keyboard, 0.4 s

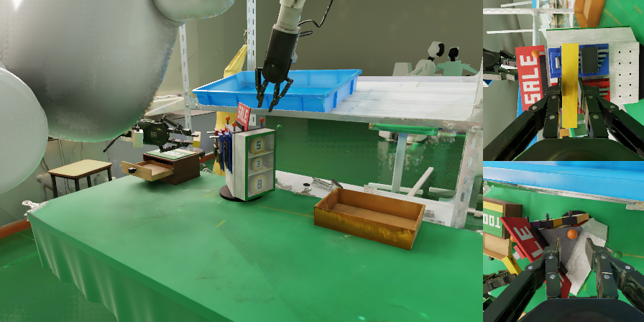R 75 127 1042, -19 93 31, 86 31 -40, 33. L -148 224 1007, 99 13 -11, -13 99 3, 20. Camera 422, 0 28 96, 100 0 0

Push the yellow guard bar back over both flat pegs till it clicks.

R> x1 L> d9 r7 w5 q5 l5 x11
